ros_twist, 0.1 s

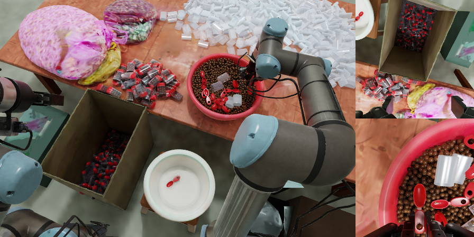R 684 -316 123, -1 0 -100, 4 100 0, 17. L 377 357 407, 45 -1 -89, 0 100 -1, 88. Camera 51 -22 1014, 44 1 -90, 6 -100 2

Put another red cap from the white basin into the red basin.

right_twist: {linear: {x: 0.000, y: 0.000, z: -0.049}, angular: {x: 0.00, y: 0.00, z: 0.00}}
right_gripper: {position: 0.000}
left_twist: {linear: {x: 0.000, y: 0.000, z: 0.000}, angular: {x: 0.00, y: 0.00, z: 0.00}}
left_gripper: {position: 0.088}
